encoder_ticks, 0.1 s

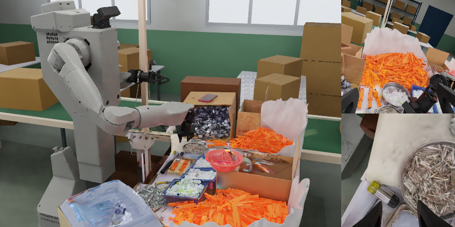R joints -54 -24 77 82 6 -20 74, 525 72 89, -21 31 -93, 85 53 -1, 41. L joints -42 4 2 -155 26 20 -10, 359 222 389, 100 -1 0, -1 -94 34, 89. Camera 1044 -1597 886, -32 88 -34, 94 34 0
1434,1774,2927,2985,2121,1824,2894,41,1569,2091,2070,289,2339,2280,1935,89

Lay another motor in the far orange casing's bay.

1399,1851,2959,2926,2140,1909,2924,42,1569,2091,2070,289,2339,2280,1935,89
